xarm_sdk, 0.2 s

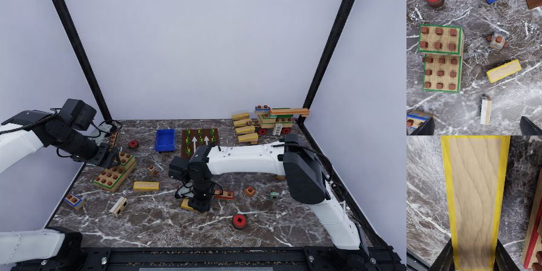R 159 13 38, 0 -1 -100, 95 -31 0, 31. L 239 331 200, 40 -12 -91, -26 -96 1, 83. Camera -179 3 660, 76 1 -65, 0 -100 -1
right.set_servo_cartesian([159.4, 12.8, 37.8, -179.9, 0.4, 71.7])
right.set_gripper_position(276)
left.set_servo_cartesian([238.9, 330.9, 200.0, 179.4, -24.4, -15.0])
left.set_gripper_position(747)

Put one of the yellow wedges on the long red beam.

right.set_servo_cartesian([171.1, -2.6, 89.1, -179.7, 0.0, 57.6])
right.set_gripper_position(0)
left.set_servo_cartesian([239.0, 330.9, 200.1, 179.4, -24.4, -15.0])
left.set_gripper_position(746)
